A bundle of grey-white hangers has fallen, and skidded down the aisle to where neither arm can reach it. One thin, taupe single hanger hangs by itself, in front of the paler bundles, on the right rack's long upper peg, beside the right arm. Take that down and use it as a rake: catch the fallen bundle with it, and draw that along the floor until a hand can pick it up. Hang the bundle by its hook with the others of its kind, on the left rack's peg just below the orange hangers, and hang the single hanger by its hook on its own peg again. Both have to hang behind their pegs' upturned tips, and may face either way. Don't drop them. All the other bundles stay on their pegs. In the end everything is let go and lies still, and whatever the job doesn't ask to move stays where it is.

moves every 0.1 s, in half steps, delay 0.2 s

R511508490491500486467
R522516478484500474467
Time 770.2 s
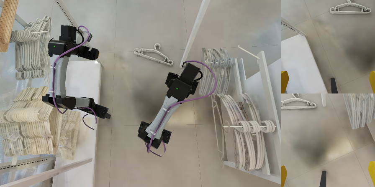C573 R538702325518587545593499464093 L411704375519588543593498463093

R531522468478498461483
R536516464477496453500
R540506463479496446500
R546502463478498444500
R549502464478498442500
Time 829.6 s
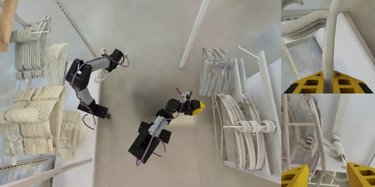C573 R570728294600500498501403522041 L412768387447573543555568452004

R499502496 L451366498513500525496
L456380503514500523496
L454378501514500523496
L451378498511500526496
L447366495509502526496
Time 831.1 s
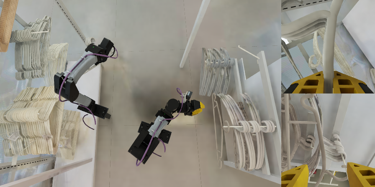C573 R570729294600501497501403524042 L399727384435560545533577445004

L443374482516502533496
L438364481517504536496
L445376483519502531496
L445374481520502533496
L442372480521502537496
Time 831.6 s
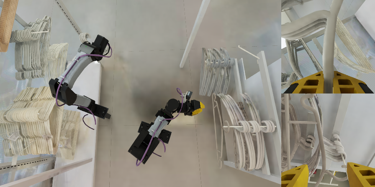C573 R570729294600501497501403524042 L393713383431552550521581445004

L437362478523502541496
L447374481526500533496
L445376483528498531496
L446386485525498529496
L444392486526496527496
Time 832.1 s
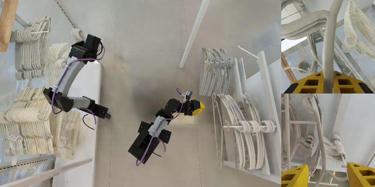C573 R570729294600501497501403524042 L387700381428541556504584445004

L447400482526496525496
L458414483524494521496
L459430485522490515496
L459440487523488511496
L456446484522488507496
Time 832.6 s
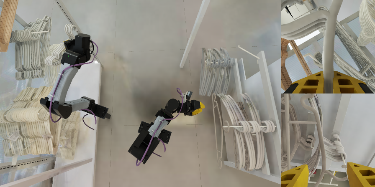C573 R570729294600501497501403524042 L381690380427531560493585448004

L459448480523488505496
L464448481524490502496
L467450484524492502496
L467454484523492500496
L473454484523494500496
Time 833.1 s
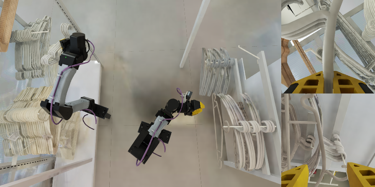C573 R570729294600501497501403524042 L376689380424529558491584447004

L480454484525494500496
L484456484525494500496
L486456484525494498496
L486456484525492498496
L484456484525492498496
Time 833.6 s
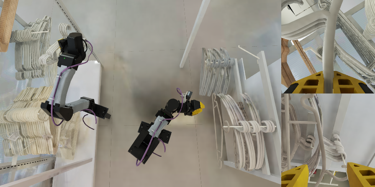C573 R570729294600501497501403524042 L375688380424528558491584447004

L484456484525492498496
L484456484525492498496
L484456484525492500496
L483456483525492500496
L484456484525492500496
L483456483525492498496
L483456483525492498496
L483456483525492498496
L483456483525492498496
L483456483525492500496
L485456482525492500496
L485456482525492500496
L483454481525492498496
L483456483525492498496
L485456482525492498496
L485454480525492500496
L485454480525492500496
L483454481525492500496
L483456483525492500496
L485456482525492498496
L471446472531484498496
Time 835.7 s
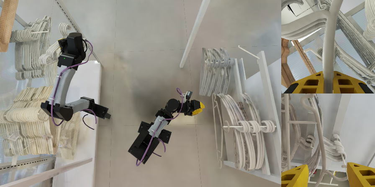C573 R570729294600501497501403524042 L375689381424529558490584447004

L459436461537478496496
L449426452543472496496
L445416445549470495496
L438416445547470496496
L433418449548472498496
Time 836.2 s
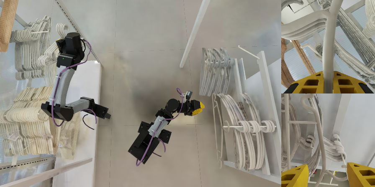C573 R570729294600501497501403524042 L371687379421528555494586449004

L430426459545474501496
L436434467541480503496
L440448474537486504496
L442454480533490503496
L443454484535492505496
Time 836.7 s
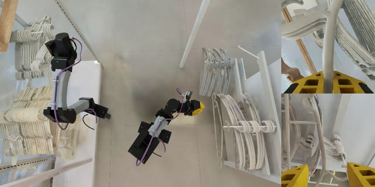C573 R570729294600501497501403524042 L359684373414523546502590457004

L446450485540494505496
L459464491553496507496
L471474495567500509496
L478480499577500509496
L478470499586500510496
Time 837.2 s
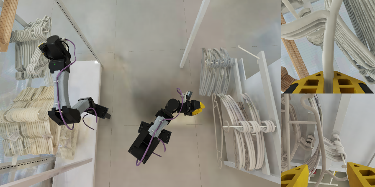C573 R570729294600501497501403524042 L349691373412522543505593463004

L480466505588500509496
L483478506583500507496
L488486508576500505496
L493490509567500504496
L494488506556500504496
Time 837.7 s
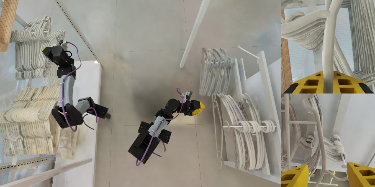C573 R570729294600501497501403524042 L346700377413506549504600494004

L494490502546500503496
L496492499537500502496
L497494499530498502496
L497496497526498502496
L498494494522498501496
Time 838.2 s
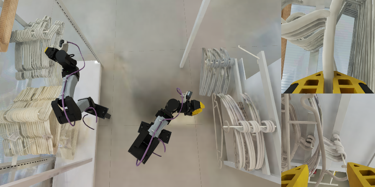C573 R570729294600501497501403524042 L346703380414496550503599513004

L498498494515500501496
L498502494513500502496
L499506496511500500496
L501508497509502501496
L501506497506500500496
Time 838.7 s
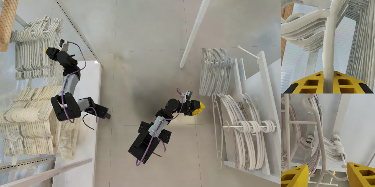C573 R570729294600501497501403524042 L345704381414493550503598519004

L501506496
L500504494
L497504492
L499504492
L499504492
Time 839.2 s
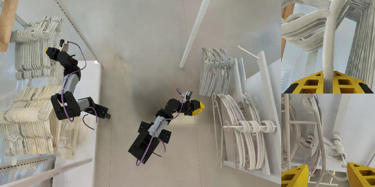C573 R570729294600501497501403524042 L345705381414492550503598520004

L499504492
L497504492
L497504492
L500504494
L500504494
L500504494
L500504494
L500504494
L500504494
L500504494
L500504494
L498504494
L498504494
L500504494
L500504494
L500504494
L498504494
L500504494
L500504494
L500504494502500499533
L498504494502500499533
L498502494503500501522
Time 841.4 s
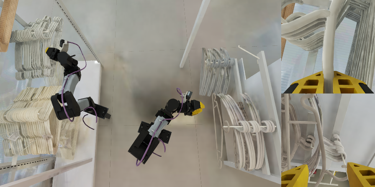C573 R570729294600501497501403524042 L345705381414492550503598521015

L501494496
L501492496
L501488496507500502500
L527490480507500502500
L551494465507500502500
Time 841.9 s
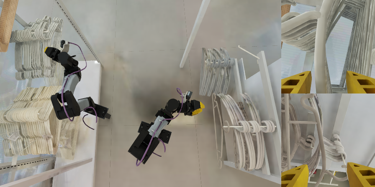C573 R570729294600501497501403524042 L345707381414494550504598519037

L546488463509500501500
L541480454510496503500
L532480453509490501500
L537488453507492502500
L528486458507492502500
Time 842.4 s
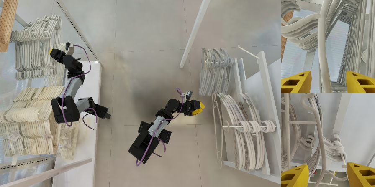C573 R570729294600501497501403524042 L355708378416494554504598519037

L518484460507490502500
L515480463509490501500
L513480466511492500500
L511480464511492500500
L510478467513492500500
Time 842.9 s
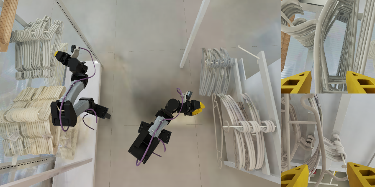C573 R570729294600501497501403524042 L361710375416494554503599516037

L505476471513492500500
L505476473515494499500
L507478470515494499500
L507478472515494499500
L502478474515494499500
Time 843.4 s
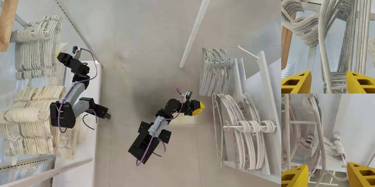C573 R570729294600501497501403524042 L363710373415494553503599516037

L497476478514494497500
L495478480512496498500
L495480480512496498500
L496480482512496498500
L497482484510496499500
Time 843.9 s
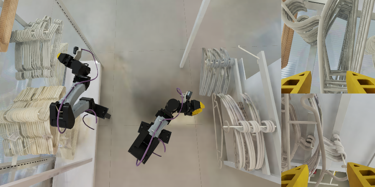C573 R570729294600501497501403524042 L364709372415493552502599517037

L497482484510496499500
L497482484510496499500
L497482484510498499500
L497482484510498499500
L497484486510498499500
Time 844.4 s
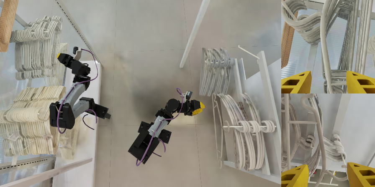C573 R570729294600501497501403524042 L364709372414493551502598517037

L498488488508498499500
L499488490508498499500
L499488490508498499500
L499488490508498499500
L499490490508498499500
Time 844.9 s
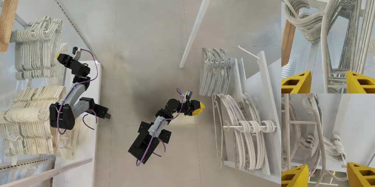C573 R570729294600501497501403524042 L364708371414493551502598519037

L499490490506498500500
L499490490506498500500
L499492492506498500500
L499492492506498498500
L499492492506498498500
